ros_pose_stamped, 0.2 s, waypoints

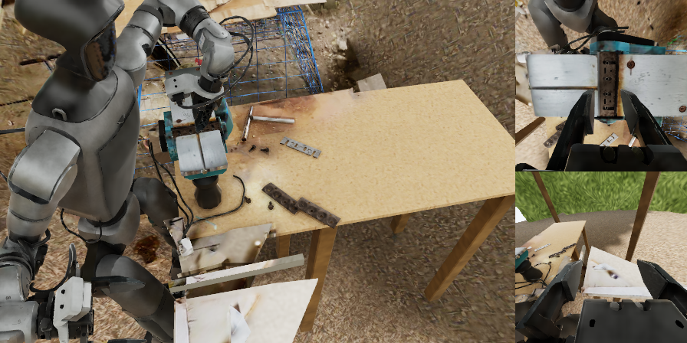R 168 -285 226, 90 36 -25, 36 -93 -5, 80. L 122 179 170, -34 -14 -93, -41 91 1, 35. Camera 394 -490 849, -12 62 -77, 98 18 -1
right_pose: {position: {x: 0.1676, y: -0.2847, z: 0.2262}, orientation: {x: -0.780, y: -0.129, z: -0.598, w: 0.131}}
right_gripper: {position: 0.0798}
left_pose: {position: {x: 0.1224, y: 0.1786, z: 0.1701}, orientation: {x: 0.204, y: -0.961, z: 0.036, w: 0.184}}
left_gripper: {position: 0.0354}

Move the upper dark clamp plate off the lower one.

right_pose: {position: {x: 0.1675, y: -0.2847, z: 0.2263}, orientation: {x: -0.780, y: -0.129, z: -0.598, w: 0.131}}
left_pose: {position: {x: 0.1226, y: 0.1776, z: 0.1742}, orientation: {x: 0.203, y: -0.961, z: 0.036, w: 0.185}}
left_gripper: {position: 0.0347}
